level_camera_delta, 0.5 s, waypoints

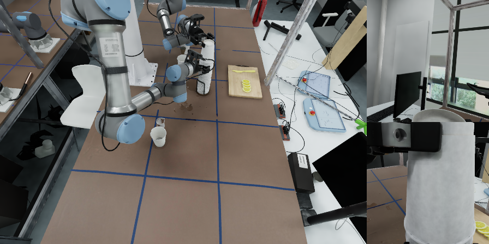R 141 749 952, 59 38 71, 77 0 -64, 77. L 160 628 977, 50 -2 -87, -87 -8 -49, 70. Camera 1010, 2 82 57, 100 -2 0

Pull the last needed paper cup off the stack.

R503503502500500500501 L503499493500500500499
